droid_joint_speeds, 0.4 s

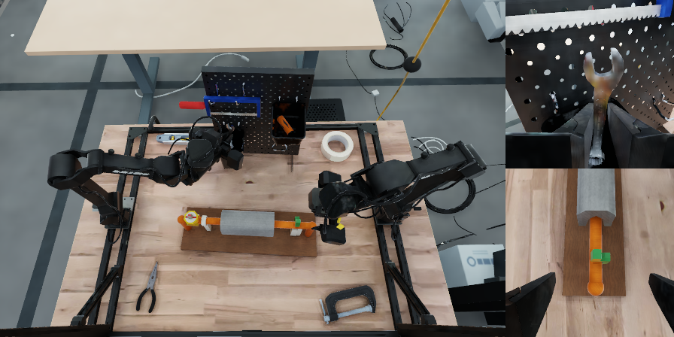R joints 18 70 71 -63 10 19, -58 -181 232, 4 49 -87, 100 -7 1, 79. L joints 13 89 51 18 -44 -15, 205 67 222, 82 -51 -26, -53 -85 -2, 11. Camera -314 -31 1029, 45 2 -89, 0 -100 -3

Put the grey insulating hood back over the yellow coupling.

[0.00, 0.00, 0.00, 0.00, 0.00, 0.00, 0.00, 0.16, 0.18, 0.69, -1.34, 0.40, -0.48, 1.00]
